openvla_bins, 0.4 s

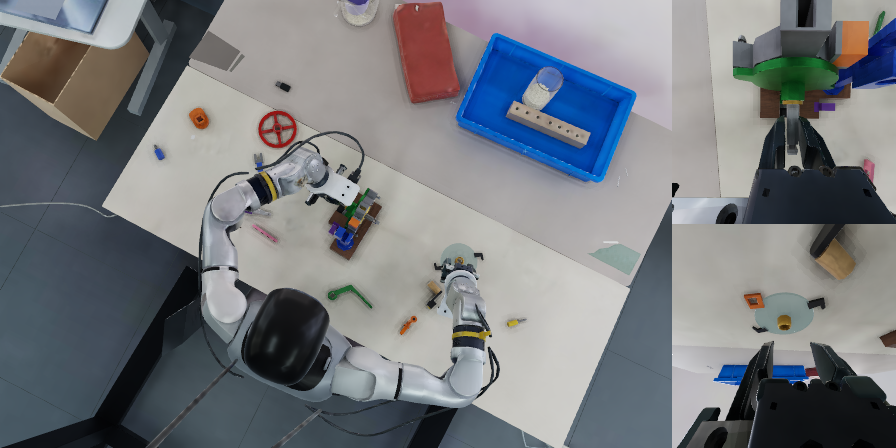R 274 90 1416, 13 -34 93, -96 -29 3, 41. L 10 -53 1420, 42 39 82, -52 84 -13, 12. Camera 1468, 0 -17 -98

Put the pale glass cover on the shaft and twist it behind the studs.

128 128 128 127 128 128 128 128 128 128 128 128 128 0
